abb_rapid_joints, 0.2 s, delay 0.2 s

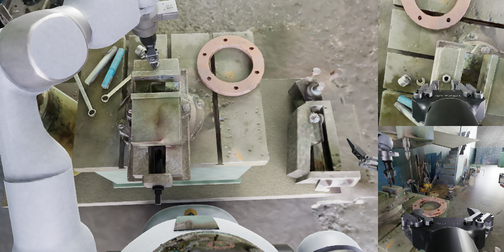R joints -104 67 98 115 31 -26 -73, 304 -455 280, 88 40 -25, 41 -91 0, 102. L joints 130 86 -52 -61 -82 29 57, 596 110 173, 0 -1 -100, -98 -18 0, 31. Camera 91 11 966, 33 -1 -94, -4 -100 0
T_ROB_R: MoveAbsJ [-103.6,66.9,98.4,115.3,31.0,-26.2,-73.3], vmax, fine, tool0;
T_ROB_R: g_MoveTo 101.8;
T_ROB_L: MoveAbsJ [130.1,86.1,-52.2,-61.3,-82.1,28.9,57.5], vmax, fine, tool0;
T_ROB_L: g_MoveTo 31.3;

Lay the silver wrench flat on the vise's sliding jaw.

T_ROB_L: MoveAbsJ [128.8,86.1,-52.0,-61.4,-82.0,29.3,58.6], vmax, fine, tool0;
T_ROB_L: g_MoveTo 31.6;
